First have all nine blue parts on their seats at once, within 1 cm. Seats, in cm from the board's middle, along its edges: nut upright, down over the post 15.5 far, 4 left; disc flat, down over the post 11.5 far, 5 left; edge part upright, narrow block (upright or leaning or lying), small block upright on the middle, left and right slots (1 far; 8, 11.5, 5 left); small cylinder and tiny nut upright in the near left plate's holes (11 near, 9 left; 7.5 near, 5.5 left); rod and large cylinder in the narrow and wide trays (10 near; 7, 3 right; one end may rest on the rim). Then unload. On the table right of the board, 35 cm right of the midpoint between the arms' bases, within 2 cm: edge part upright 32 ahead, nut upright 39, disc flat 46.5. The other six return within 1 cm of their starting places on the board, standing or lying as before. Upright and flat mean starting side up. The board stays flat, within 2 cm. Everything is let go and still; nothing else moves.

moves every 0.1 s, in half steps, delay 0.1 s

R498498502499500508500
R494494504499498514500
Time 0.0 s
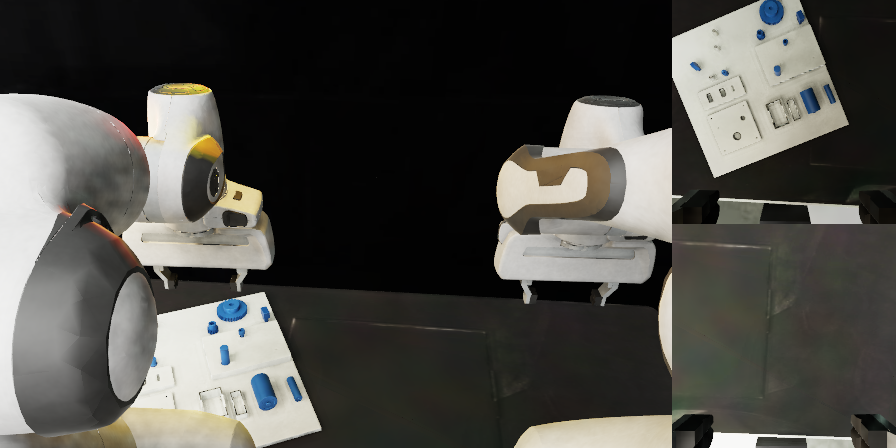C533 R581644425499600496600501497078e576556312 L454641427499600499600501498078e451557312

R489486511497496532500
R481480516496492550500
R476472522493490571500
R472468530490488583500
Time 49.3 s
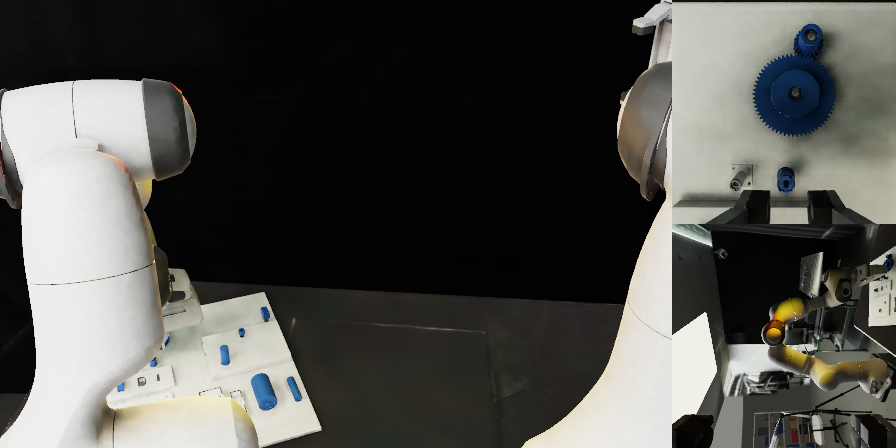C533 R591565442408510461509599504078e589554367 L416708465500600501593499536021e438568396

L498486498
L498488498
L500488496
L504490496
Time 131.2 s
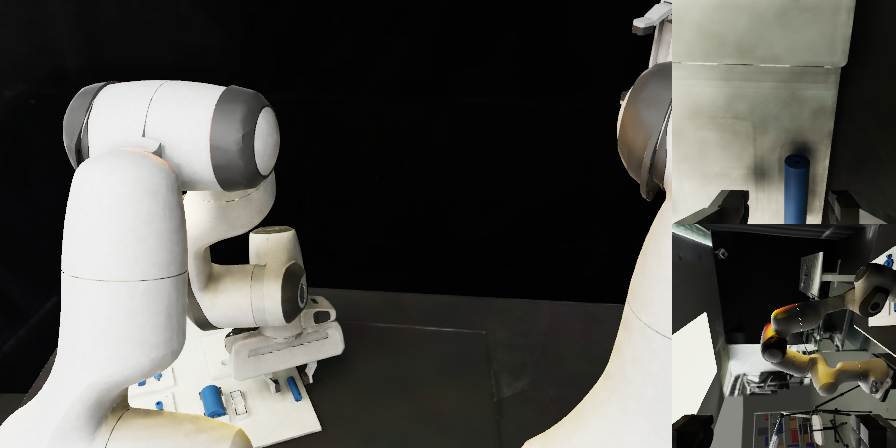C533 R591565442408510461509599504078e589554367 L481714449509596475592501538045e460569398

L503510514
L503510514
L503510514
L503510512
L503508508
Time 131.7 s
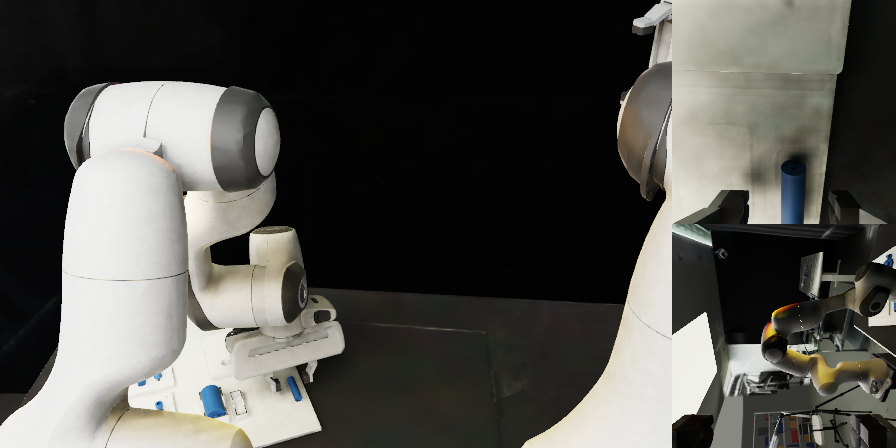C533 R591565442408510461509599504078e589554367 L481714450510597476592500538045e460569398

L502506504
hold
hold
hold
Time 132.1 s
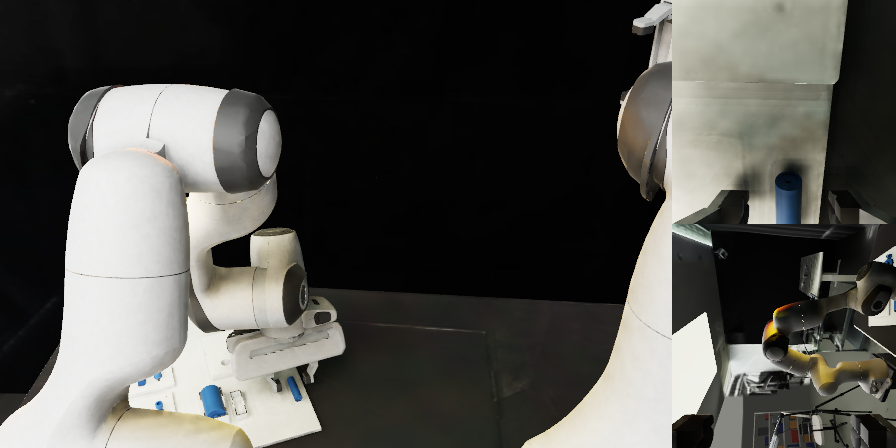C533 R591565442408510461509599504078e589554367 L481716451510597476593500538045e460570400

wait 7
L500496498500500500492
L498496498500500500492
L498496498500500500484
L498496498500500500484
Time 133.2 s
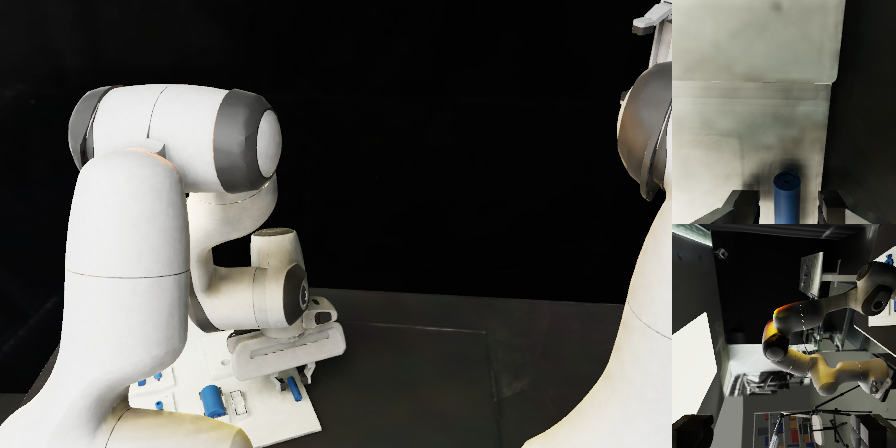C533 R591565442408510461509599504078e589554367 L482716451510597476593500538030e460570400

L498496498500500500484
L498496498500500500490
L498496498500500500494
L498498498500500500491
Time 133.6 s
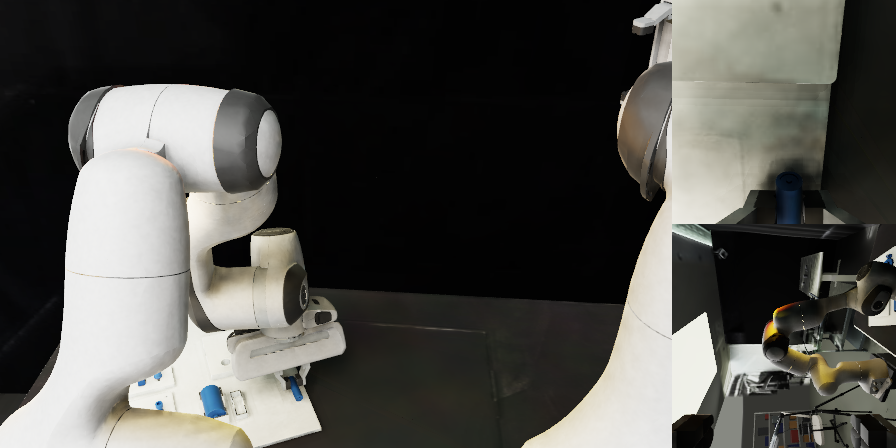C533 R591565442408510461509599504078e589554367 L482715451510597477593500538013e460570400

L498498498500500500495
L498498498498500500495
L498480496498500500495
L498460496
